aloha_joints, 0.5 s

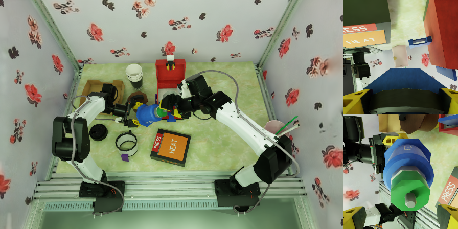R joints 36 84 77 -37 -32 51, 271 4 265, 17 79 -59, 6 -61 -79, 70. L joints -5 99 66 -49 63 -89, 303 123 156, -3 -89 -46, 99 -10 13, 66. Camera -158 -15 985, 49 0 -87, -1 -100 -1
[-0.095, 1.726, 1.149, -0.862, 1.094, -1.555, 0.71, 0.621, 1.473, 1.337, -0.642, -0.563, 0.893, 0.75]

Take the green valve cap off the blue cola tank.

[-0.095, 1.726, 1.149, -0.862, 1.090, -1.555, 0.27, 0.663, 1.536, 1.341, -0.605, -0.493, 0.932, 0.75]
